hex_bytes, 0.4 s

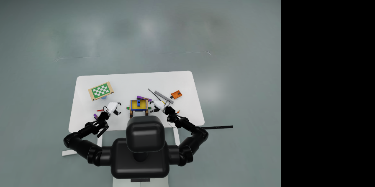R 86 1260 518, -85 53 -3, -3 1 100, 66, tips -45 110 188, -42 191 201, -49 123 148, -68 130 138, -88 137 128. L -181 1248 508, 68 73 12, 1 -17 99, 57, tips 35 99 189, 37 190 199, 43 125 148, 65 130 140, 85 134 133. Camera 1309, 0 88 47, 100 0 0

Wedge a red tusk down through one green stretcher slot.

80080080080080080038D800800800800800800800800800800800800800800800A0E7F06CD87EAA87898FB80583B80580C7AA80C800800800800800800800800800
